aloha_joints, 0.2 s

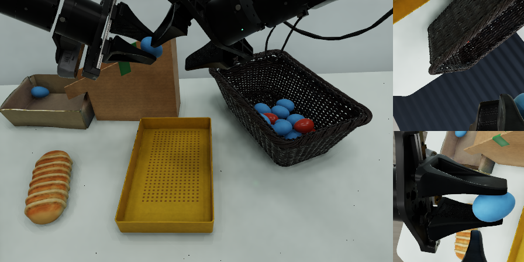R joints 26 116 -73 87 32 -53, 409 48 233, 32 75 -58, 27 -66 -71, 57. L joints -5 120 -79 -72 59 -24, 437 93 221, 20 -82 -53, 83 -14 53, 25. Camera 29 13 416, 75 2 -66, 1 -100 -2
[-0.089, 2.102, -1.381, -1.249, 1.028, -0.426, 0.25, 0.450, 2.033, -1.282, 1.517, 0.556, -0.921, 0.57]

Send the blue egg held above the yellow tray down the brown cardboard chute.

[-0.094, 2.123, -1.539, -1.063, 1.006, -0.510, 0.00, 0.442, 2.004, -1.263, 1.293, 0.441, -0.545, 0.58]
